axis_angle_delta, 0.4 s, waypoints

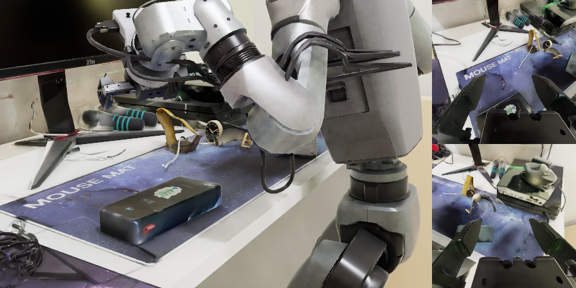R 171 -270 178, 72 34 -60, 40 -91 -4, 82. L 192 248 150, 67 -45 -58, -51 -86 8, 82. Camera -289 754 278, 55 -79 -27, -82 -57 0

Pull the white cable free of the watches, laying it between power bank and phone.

left position: 6.0 -10.7 -6.3; rotation: 0.25 0.23 -0.94 29.8
